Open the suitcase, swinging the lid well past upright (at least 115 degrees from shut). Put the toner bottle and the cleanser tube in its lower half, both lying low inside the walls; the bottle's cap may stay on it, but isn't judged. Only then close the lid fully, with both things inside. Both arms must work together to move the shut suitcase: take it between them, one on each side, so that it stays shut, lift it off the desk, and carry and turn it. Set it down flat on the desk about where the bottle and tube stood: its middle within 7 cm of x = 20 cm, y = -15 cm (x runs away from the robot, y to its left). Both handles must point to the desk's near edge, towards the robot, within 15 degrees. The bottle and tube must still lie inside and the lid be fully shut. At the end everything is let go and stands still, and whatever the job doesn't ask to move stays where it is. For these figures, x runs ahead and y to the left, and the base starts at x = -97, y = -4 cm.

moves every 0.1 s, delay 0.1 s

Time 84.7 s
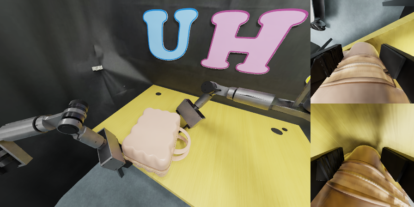C536 R534627362453588502544526414072e606542301 L468627314531593519449500586072e375572298

R497500498 L502499501
R498499499
R498499499
R498499499
R498499499
R498499499
R498499498
R498498499
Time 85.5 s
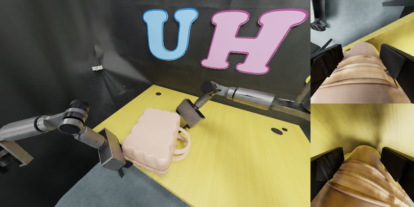C536 R534627362453588503544526414072e606542301 L468627314531593519449499586072e376572298

R498498499
R498499499
R498499499
R498499498
R498499499
R498499499
R498499499
R498498499
R498498499 L500498501
R498496499 L500496501
R498494498 L500494501
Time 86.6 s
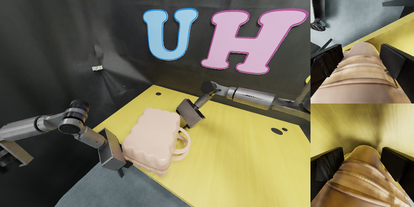C536 R534627362453588502543525413072e606542301 L468627314531593519449499586072e376572298

R498490499 L500490501
R498487499 L501487501
R498486499 L501485502
R498485500 L501484502
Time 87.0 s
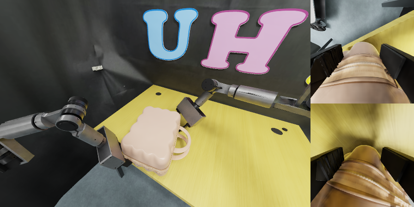C536 R534624361453588502543525413072e606540301 L468623314530593519449499586072e376570299

R498484500 L501484501
R498489499 L501489501
R498489499 L501489502
R498486499 L501486501
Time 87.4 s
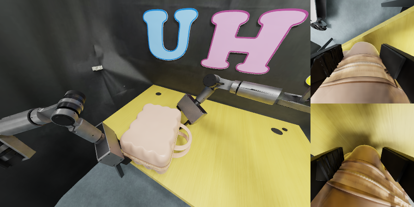C536 R534619361453588502543525413072e606537301 L468619314530593519449499586072e377568300

R498484500 L501483501
R498484499 L501484501
R498489499 L501489502
R498495500 L501495502
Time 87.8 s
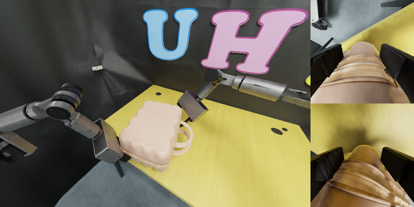C536 R534613362453588502543525413072e606535300 L468613314530593519449499586072e378566301

R498498499 L501498501
R498498499
R498498499 L500498501
R498498499 L500498501
R498499499
R498499499
R498498499
R498499499
R498499499
R498498499
R498498498
R498499499
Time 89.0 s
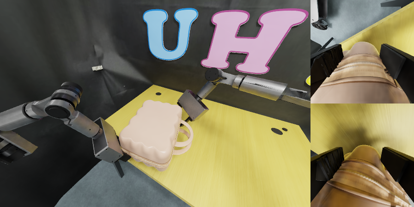C536 R534613362453588502543525413072e606535300 L468613314530593519449499586072e378565301

R498499499
R498498499
R498498499 B502500494
R498498499 B503502488
R498499499 B504504483
R498499499 L501498501 B505505481
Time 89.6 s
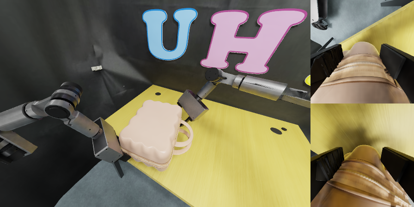C536 R535613362453588502543525413072e607535300 L468613314530593519449499586072e379565301

R498499499 B505506480
R498498499 B506506480
R499498499 B506507479
R499499499 B506507479
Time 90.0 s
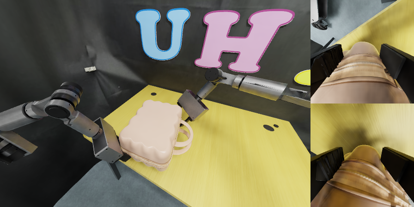C537 R537613365453588502543525413072e609534304 L471612318530593519449499586072e381565305

R498499499 B506507479
R498498499 B506506479
R498498499 B506506479
R499499498 B505506479
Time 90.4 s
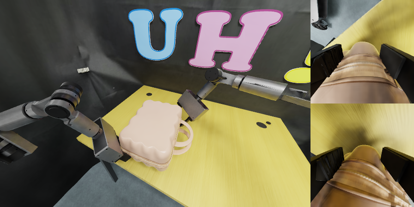C536 R534611361453588502543525413072e607533299 L468611313530593519449499586072e378563300

R499499499 B505507479
R498498499 B505507479
R498498499 B506507480
R498499499 B506507480
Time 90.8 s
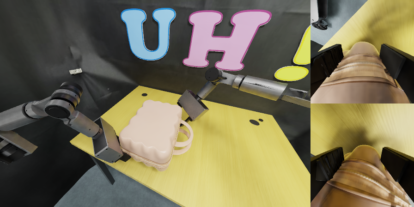C536 R531611360453588502543525413072e603532299 L465610313530593519449499586072e375563300

R498499499 B506507480
R499499499 B506507479
R499498499 B506507479
R498498499 B506507479
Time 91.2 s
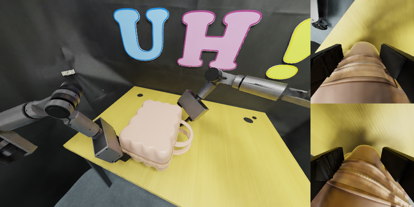C536 R531615362453588502543525413072e603537300 L464615314530593519449499586072e375567301

R498499499 B506507479
R499499499 B506507479
R498498498 B505507479
R498498499 B505507479
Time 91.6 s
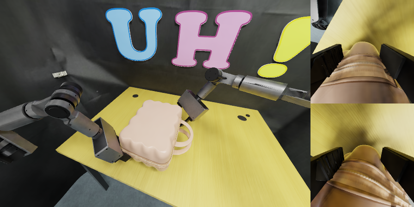C537 R533609362453588503542525413072e605531300 L467608316530593519449499586072e377561303

R499499499 B505506480
R498499499 B506506480
R498499499 B506507480
R498498499 B506507479
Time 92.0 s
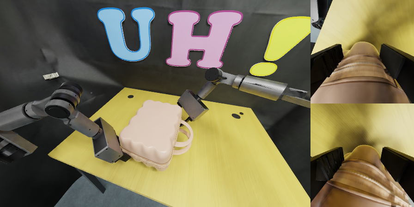C538 R535615359453588502544525414072e608537298 L469615311530593519448499585072e380568297

R498498498 B506507479
R499499498 B505507479
R499499499 B505507479
R498498499 B505507479
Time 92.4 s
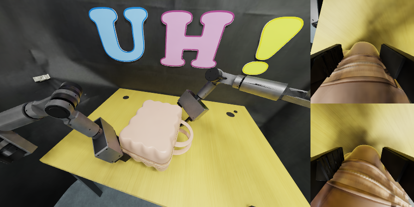C537 R530615358453588502543525413072e602536297 L464614310530593519448499586072e374567297

R498498499 B506507479
R498499499 B506507480
R498499499 B506507480
R499498499 B506507479
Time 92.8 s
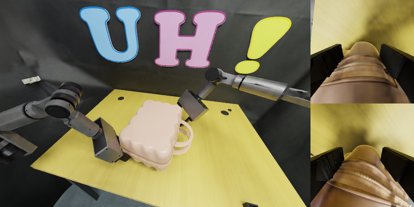C537 R533612360453588503542525413072e605534298 L467612313530593519449499586072e377564301

R498498499 B505507479
R498499499 B505507479
R498499499 B505507479
R499498499 B506507479
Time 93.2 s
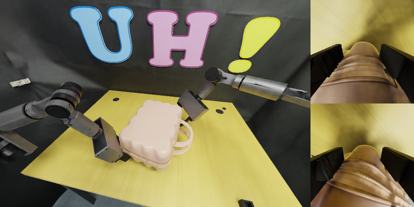C536 R532612360453588502543525413072e604533299 L466611312530593519448499586072e376564299

R498498499 B506507479
R498499499 B506507480
R499499499 B505507480
R498498499 B505507479
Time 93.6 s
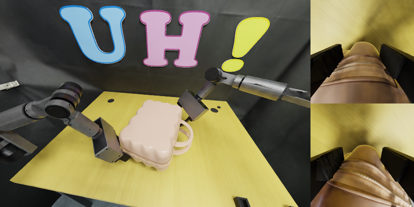C537 R533613361453588502543525413072e606535299 L467613313530593519448499586072e377566299

R498498499 B505507479
R498499499 B505507479
R498499499 B506507479
R498498498 B506507479
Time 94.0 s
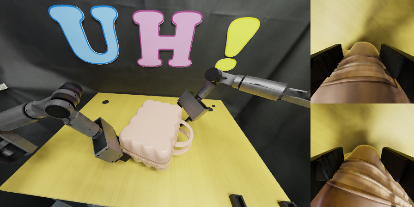C537 R539615358453588503542525413072e610537296 L472614312531593518450499587072e382567300

R499498498 B506507480
R499498499 B505507480
R498499499 B505507480
R498499499 B505507479
